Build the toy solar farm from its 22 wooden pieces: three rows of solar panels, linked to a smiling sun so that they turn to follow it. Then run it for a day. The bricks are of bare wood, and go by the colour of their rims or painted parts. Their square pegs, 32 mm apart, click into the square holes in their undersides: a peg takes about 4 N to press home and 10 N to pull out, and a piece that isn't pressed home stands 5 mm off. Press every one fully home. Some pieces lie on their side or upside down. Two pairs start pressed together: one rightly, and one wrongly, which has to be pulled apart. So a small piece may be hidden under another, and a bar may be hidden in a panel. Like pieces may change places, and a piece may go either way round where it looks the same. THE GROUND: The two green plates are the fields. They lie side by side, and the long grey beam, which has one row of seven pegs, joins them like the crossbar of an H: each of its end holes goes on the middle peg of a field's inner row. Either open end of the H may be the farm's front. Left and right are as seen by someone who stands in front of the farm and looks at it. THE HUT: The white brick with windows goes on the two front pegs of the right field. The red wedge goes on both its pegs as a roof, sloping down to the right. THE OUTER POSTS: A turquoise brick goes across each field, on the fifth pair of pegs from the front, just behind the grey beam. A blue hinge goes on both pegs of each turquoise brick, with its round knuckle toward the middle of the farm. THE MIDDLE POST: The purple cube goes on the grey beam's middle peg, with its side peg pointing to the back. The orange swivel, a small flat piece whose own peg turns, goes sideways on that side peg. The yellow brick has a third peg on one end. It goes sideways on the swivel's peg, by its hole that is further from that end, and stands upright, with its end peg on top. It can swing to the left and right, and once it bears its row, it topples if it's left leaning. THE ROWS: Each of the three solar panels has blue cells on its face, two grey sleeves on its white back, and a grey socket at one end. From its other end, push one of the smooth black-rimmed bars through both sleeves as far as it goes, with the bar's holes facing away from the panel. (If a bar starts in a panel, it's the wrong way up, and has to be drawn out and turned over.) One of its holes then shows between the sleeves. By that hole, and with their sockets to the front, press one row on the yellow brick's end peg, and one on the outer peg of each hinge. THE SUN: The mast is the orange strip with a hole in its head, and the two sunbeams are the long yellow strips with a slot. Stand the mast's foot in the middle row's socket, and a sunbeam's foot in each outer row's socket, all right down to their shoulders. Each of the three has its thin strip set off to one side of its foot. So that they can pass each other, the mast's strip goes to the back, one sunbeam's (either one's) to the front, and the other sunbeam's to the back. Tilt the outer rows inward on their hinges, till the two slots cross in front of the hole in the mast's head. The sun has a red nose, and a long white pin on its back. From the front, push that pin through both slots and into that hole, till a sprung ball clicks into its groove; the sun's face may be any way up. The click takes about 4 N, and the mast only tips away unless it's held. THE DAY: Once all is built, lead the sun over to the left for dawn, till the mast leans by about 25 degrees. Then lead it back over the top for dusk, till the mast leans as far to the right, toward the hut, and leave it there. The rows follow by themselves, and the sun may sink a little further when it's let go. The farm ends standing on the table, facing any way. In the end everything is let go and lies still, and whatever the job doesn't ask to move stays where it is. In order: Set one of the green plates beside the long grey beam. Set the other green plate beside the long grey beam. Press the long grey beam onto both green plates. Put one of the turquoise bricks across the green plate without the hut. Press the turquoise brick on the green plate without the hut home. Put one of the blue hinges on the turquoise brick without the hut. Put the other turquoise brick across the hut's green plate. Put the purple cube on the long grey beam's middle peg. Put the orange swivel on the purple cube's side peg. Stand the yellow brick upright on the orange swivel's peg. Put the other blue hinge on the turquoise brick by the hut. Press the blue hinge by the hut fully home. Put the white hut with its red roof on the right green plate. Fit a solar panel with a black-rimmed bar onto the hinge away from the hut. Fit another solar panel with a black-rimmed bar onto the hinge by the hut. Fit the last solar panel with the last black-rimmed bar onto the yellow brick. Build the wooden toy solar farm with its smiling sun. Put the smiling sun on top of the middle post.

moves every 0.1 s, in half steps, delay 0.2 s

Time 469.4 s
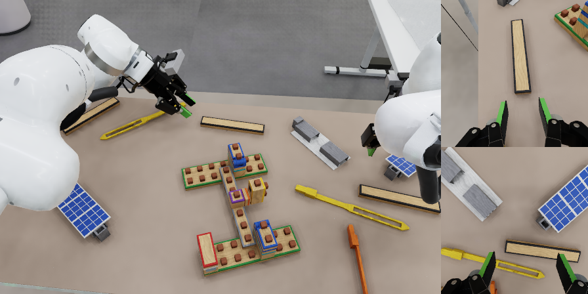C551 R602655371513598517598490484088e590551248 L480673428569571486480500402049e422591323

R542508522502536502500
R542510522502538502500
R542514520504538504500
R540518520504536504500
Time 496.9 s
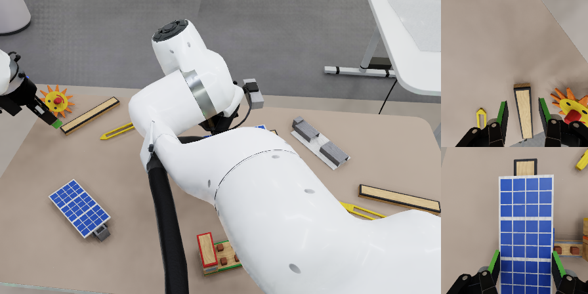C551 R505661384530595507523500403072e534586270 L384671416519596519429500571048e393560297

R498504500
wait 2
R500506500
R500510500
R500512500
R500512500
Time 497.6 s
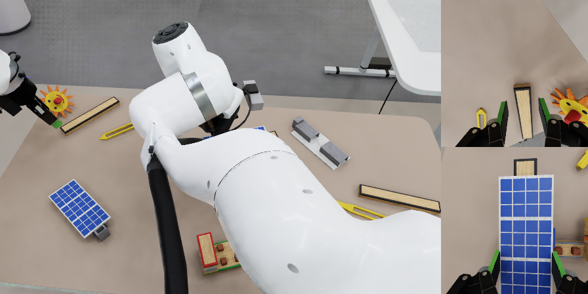C551 R505662384530595507523500403072e534586270 L384671416519596519429500571048e393560297

R500512500
R500512500
R500508500
R500508500
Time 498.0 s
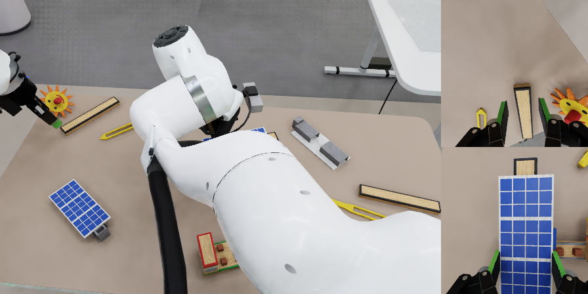C551 R505663384530595507523500403072e534586270 L384671416519596519429500571048e393560297

R500504500
R500502502
R500502502500500500516
R500502502500500500516
R500502502500500500516
R500502502500500500510
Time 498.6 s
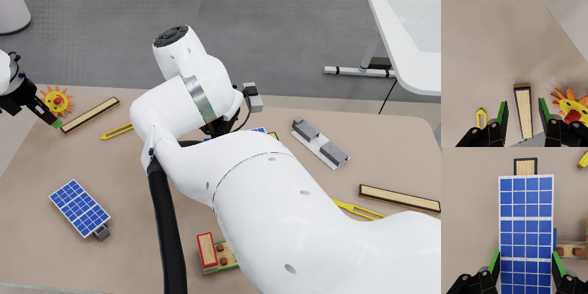C551 R505663384530595507523500403075e534586270 L384671416519596519429500571048e393560297

hold
hold
hold
hold
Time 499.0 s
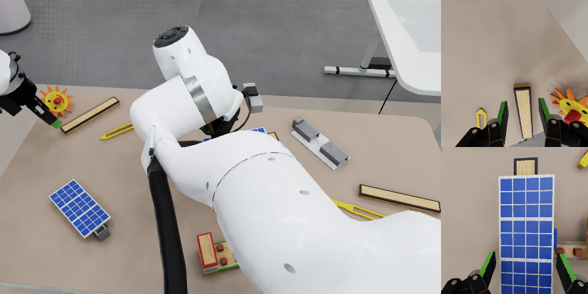C551 R505664384530595507523500403088e534586270 L384671416519596519429500571048e393560298

R498494498 L504528504
R496488498 L509554509
R494474497 L511558513
R493464495 L509540513
R489452493 L505516508
R487448493 L503514506
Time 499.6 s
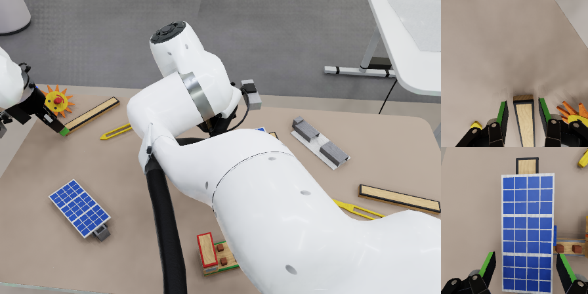C551 R504660384530595508523500403088e534586271 L385680417518597518429500571048e395563303

R492468497 L504514504
R500490498 L504508504
R504504500 L500504502500500500491
L500502502500500500491
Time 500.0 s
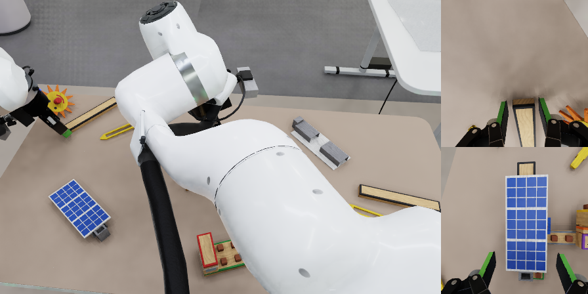C551 R502652383530595507523500403088e535585271 L386683418519597518429500571048e396564304

L500502502500500500460
L500502502500500500461
L500502502500500500463
L500502502500500500468
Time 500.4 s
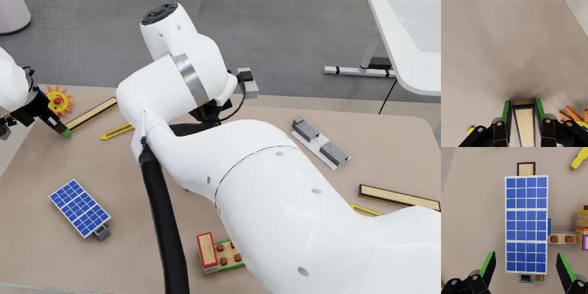C551 R502653383530595507523500403088e535585271 L386683418519597518429500571035e396564304

L500494502500500500468
L500486500500500500468
L500472500
L500464498
L500468496
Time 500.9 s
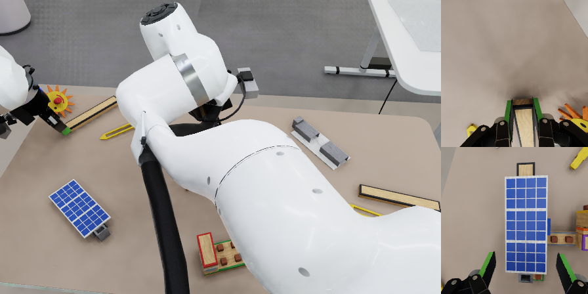C551 R502653383530595507523500403088e535585271 L386682418519597518429500571032e395564304

L500478498
L500482498
L500482498
L502482498
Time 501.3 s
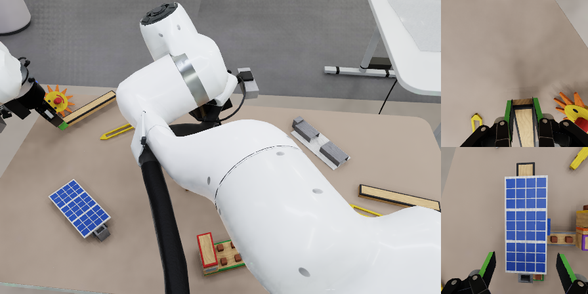C551 R502653383530595507523500403088e535585271 L386676418519597518429500571032e395562302

L500484498
L500482498
L500488498
L500494498
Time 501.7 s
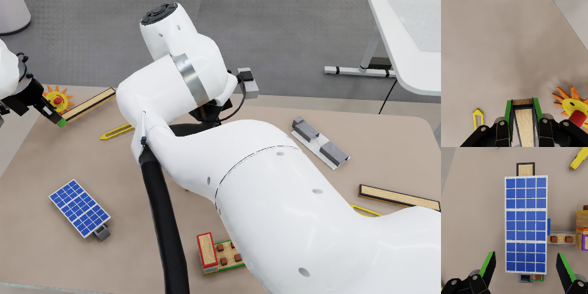C551 R502653383530595507523500403088e535585271 L386673418519597518429500571032e394561300

hold
hold
hold
hold
R481504490500484500500
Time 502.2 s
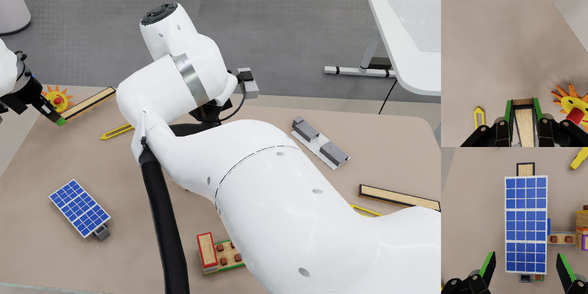C551 R502653383530595507523500403088e535585271 L386672418519597518429501571032e394561300

R460506482498468500500
R449510473498464500500
R453508477498464500500
R458508480498464502500
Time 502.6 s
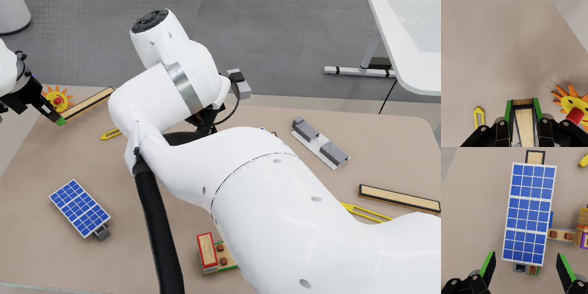C551 R496654380529595511538499408088e534584268 L386672418519597518429500571032e394561300

R456508478498464500500
R453510477498464500500
R454510479498464500500
R456508478498464502500
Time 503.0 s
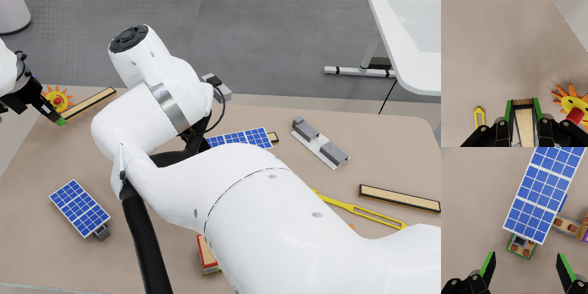C551 R486655376524595517562498422088e534582263 L386672418519597518429500571032e394561300

R456506480498466500500
R454508479498466500500e492502485
R454508479498464500500e490504485
R452508479498464502500
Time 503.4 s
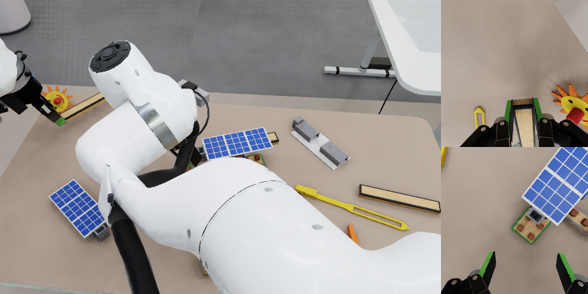C551 R476657371519596521581497441088e534581260 L386672418519597518429500571032e394561300

R454508481498466502500
R454508481496464502500
R454508479496464500500
R452508479498464500500
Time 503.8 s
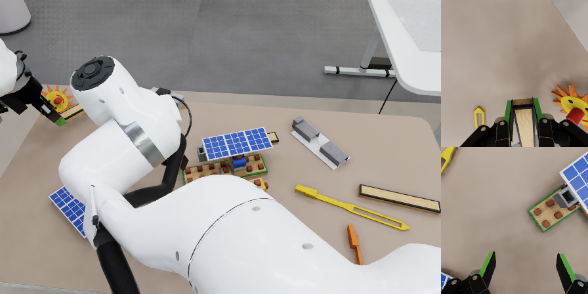C551 R466658366512596524594497466088e533581257 L386672418519597518429500571032e394561300

R452508481498464500500
R452508481498466502500
R454508481496466502500
R452508479496464500500
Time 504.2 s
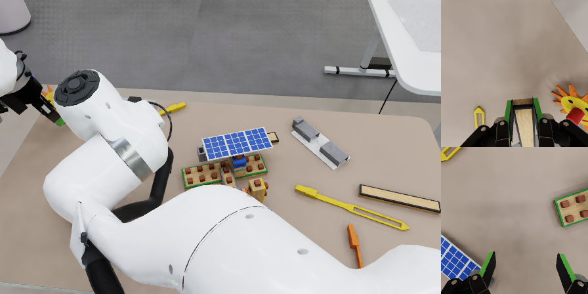C551 R456660361505597525600497493088e532581257 L386672418519597518429500571032e394561300

R452508479496464500500
R450506481498464502500
R452510483498464502500
R452510481498466500500e484520504
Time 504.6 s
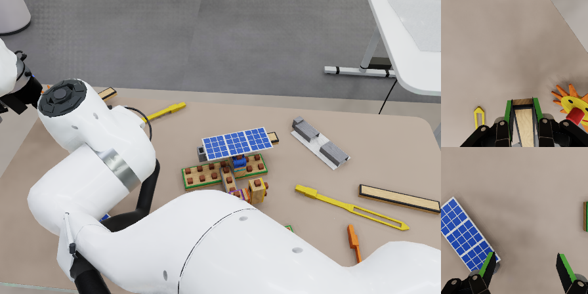C551 R446661356498597524598497520088e532582258 L386672418519597518429500571032e394561300

R450508481496466500500e483524506
R448508479496464500500
R452508481496464500500
R473506493498480500500
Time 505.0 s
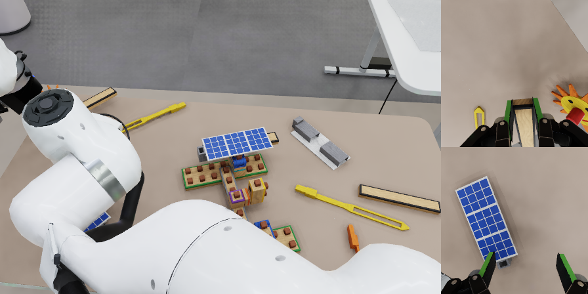C551 R435663351491597521589498546088e530585258 L386672418519597518429500571032e394561300

R475506492498484500500
R473506489498478500500
R467506487498478502500
R484506498498488500500
